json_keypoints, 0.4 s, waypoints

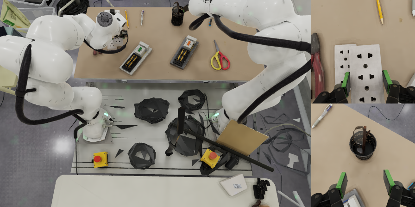R 601 -168 178, 47 33 -82, 57 -82 0, 66. L 473 272 73, 46 5 -88, 9 -100 -1, 59. Camera -315 11 987, 35 2 -94, 1 -100 -2
{"right": {"points": [545.3, -207.0, 276.4, 577.0, -132.6, 177.9, 625.9, -203.2, 177.7]}, "left": {"points": [417.3, 265.9, 179.1, 476.6, 232.3, 72.6, 469.5, 311.4, 73.3]}}

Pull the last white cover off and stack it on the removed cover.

{"right": {"points": [545.4, -206.8, 276.4, 576.9, -132.1, 178.0, 626.2, -203.2, 177.8]}, "left": {"points": [430.3, 322.6, 145.9, 487.7, 307.7, 39.7, 484.5, 347.3, 39.8]}}
